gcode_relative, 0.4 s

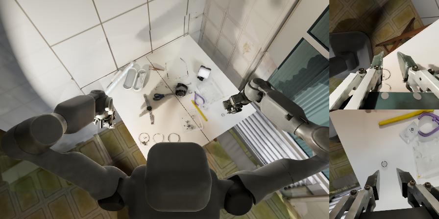R 468 -304 89, 8 18 -98, 91 38 15, 33. L 340 316 135, 0 0 -100, 100 -8 0, 26. Camera -39 25 1252, 39 2 -92, 3 -100 -1

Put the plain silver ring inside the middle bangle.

T1 G91 G1 X4.7 Y2.8 Z-20.0 A-8.9 B3.7 C10.3 S31.9
T2 G91 G1 X0.0 Y0.0 Z0.0 A0.0 B0.0 C0.0 S26.3
